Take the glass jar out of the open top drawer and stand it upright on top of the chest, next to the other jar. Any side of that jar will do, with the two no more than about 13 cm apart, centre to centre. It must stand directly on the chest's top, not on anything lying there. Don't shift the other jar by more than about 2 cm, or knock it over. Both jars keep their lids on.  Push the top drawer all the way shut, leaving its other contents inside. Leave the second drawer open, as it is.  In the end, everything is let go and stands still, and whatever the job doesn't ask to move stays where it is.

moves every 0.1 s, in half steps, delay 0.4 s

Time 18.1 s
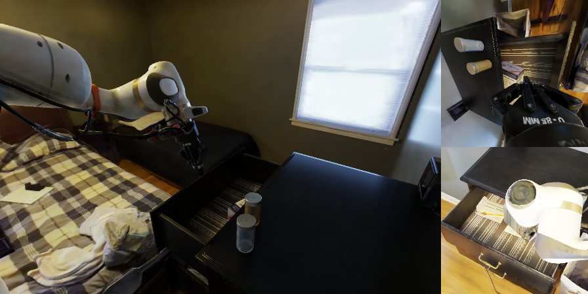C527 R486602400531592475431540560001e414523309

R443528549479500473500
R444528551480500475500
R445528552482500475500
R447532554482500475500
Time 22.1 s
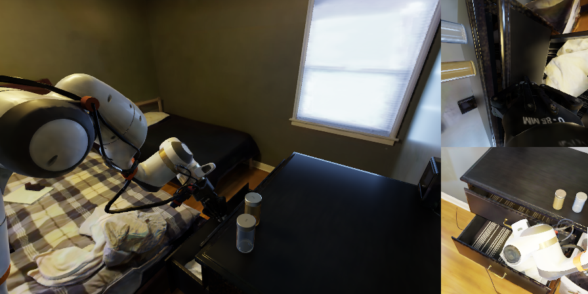C527 R509644386559566453448575540001e430532326

R530478459498494494500
R528478460498494494500
R525478463499494496500
R519478465499496496500
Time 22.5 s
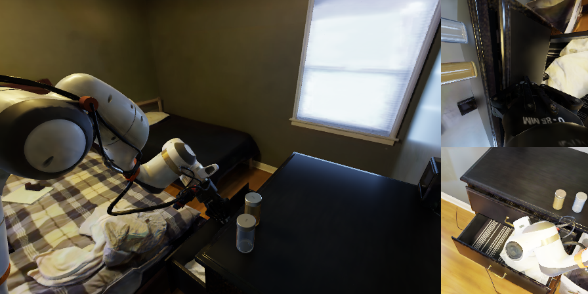C527 R512644384559566453448575540001e430531325

R516478468499496496500
R515478471499496496500
R513480472499496496500
R513480472499496496500
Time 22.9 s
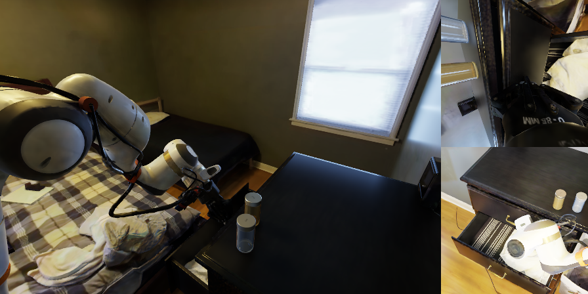C527 R514644382559566453448575540001e431531325

R511480472499496496500
R508484476
R503490484
R504494488
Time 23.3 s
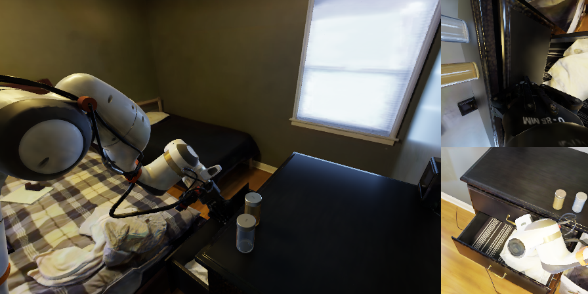C527 R514644382559566453448575540001e430531324

R505498490
R505500492
R505500492
R505500492
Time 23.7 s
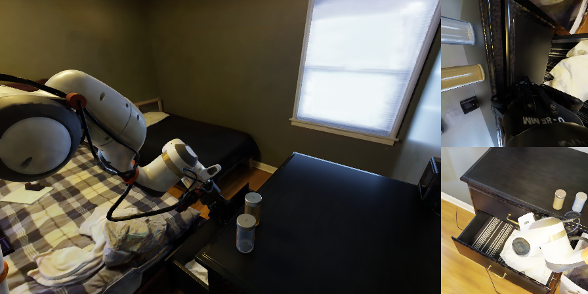C527 R515641380561565455448576539001e429529322

R505500492
R505500492
R505500492
R505500492
R505500492
R505500492
R487496505
R469494520
R450484533497502499540
R435480548497502499540
R423470558500502500540
R419462562501504502540
R415440565501506502540
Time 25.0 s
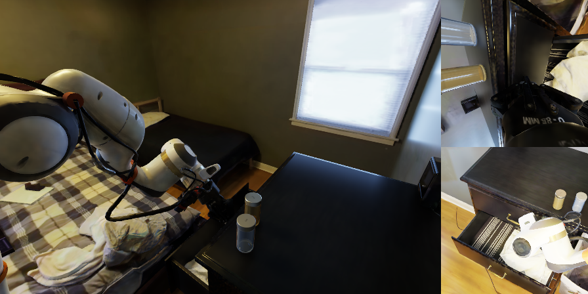C527 R514640380561565455448576539002e428529321

R415422565501506502540
R433442555501504504540
R449468540500504506540
R465494526500504506533
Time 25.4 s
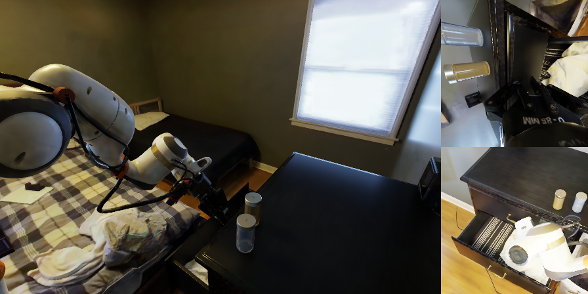C527 R507635384563563455449577537034e425528321

R473510521498504507525
R473516521498504507516
R473516521498504507507
R477514524500504504500
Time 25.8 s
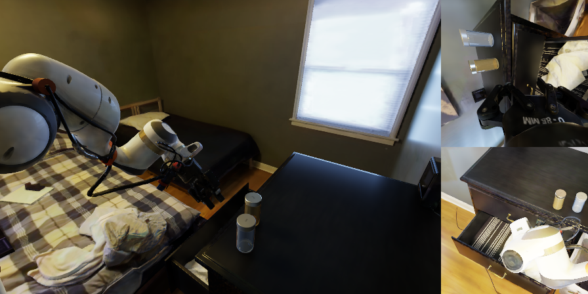C527 R501625389564563456450578538069e421527319

R484510521
R493508515
R498506507
R503502501
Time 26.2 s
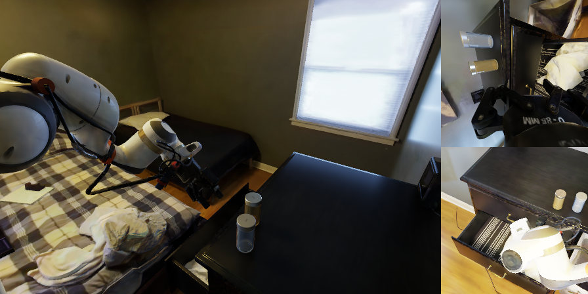C527 R499625390562564455449577538088e421527319

hold
R501498497
R501498497
R500498496
